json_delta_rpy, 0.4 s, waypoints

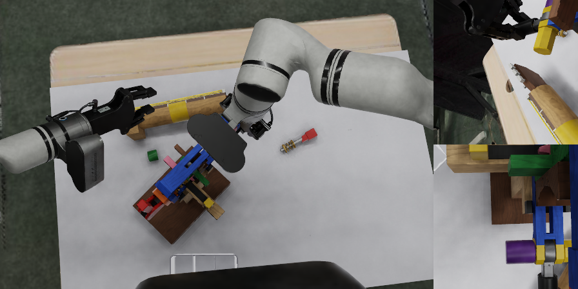R 344 -51 174, 4 4 -100, 77 64 6, 19. L 409 115 153, 41 -73 -54, -59 25 -77, 33. Camera 147 14 1018, 19 -2 -98, -11 -99 0

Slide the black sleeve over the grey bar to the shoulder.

{"right": {"position": {"x": -10.2, "y": 11.6, "z": 0.2}, "rotation": {"roll": 0.3, "pitch": 0.3, "yaw": 0.4}, "grip": 0.00}, "left": {"position": {"x": 0.0, "y": -0.1, "z": 0.0}, "grip": 0.53}}
